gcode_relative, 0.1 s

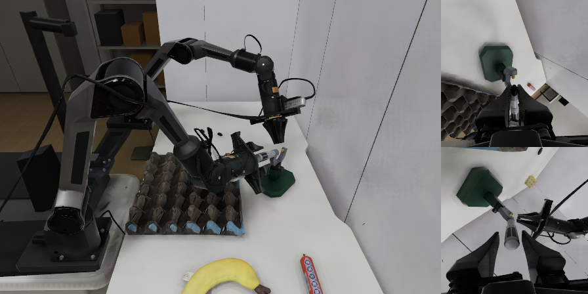R 419 -99 149, 66 69 -30, -36 64 68, 43. L 486 -1 144, 18 -54 -82, 73 -49 48, 11. Camera 285 -711 598, 3 83 -56, 100 -3 0

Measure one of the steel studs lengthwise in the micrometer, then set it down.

T1 G91 G1 X-1.8 Y1.4 Z0.3 A0.0 B0.0 C0.0 S17.1
T2 G91 G1 X0.1 Y-3.1 Z-3.1 A0.0 B0.0 C0.0 S0.0
